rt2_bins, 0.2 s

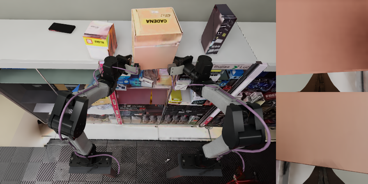R 471 -152 59, 84 52 -16, 15 6 99, 0. L 485 90 52, 88 -45 -11, -11 3 -99, 0. Camera -116 37 643, 54 1 -84, 2 -100 0

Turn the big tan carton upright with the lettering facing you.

0 135 126 129 129 123 146 254 127 131 128 126 126 118 255
